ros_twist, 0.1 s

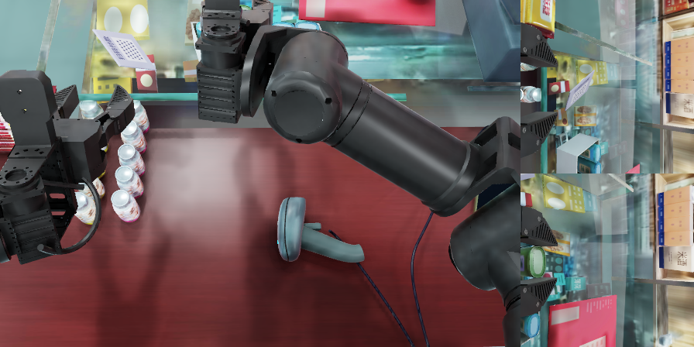R 650 13 260, 81 -1 -58, -2 -100 0, 39. L 518 209 230, 82 0 -57, 0 -100 0, 56. Camera 149 2 868, 37 -3 -93, -1 -100 2

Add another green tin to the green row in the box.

right_twist: {linear: {x: 0.019, y: 0.018, z: 0.004}, angular: {x: 0.00, y: 0.00, z: 0.00}}
right_gripper: {position: 0.029}
left_twist: {linear: {x: 0.000, y: 0.000, z: 0.000}, angular: {x: 0.00, y: 0.00, z: 0.00}}
left_gripper: {position: 0.056}
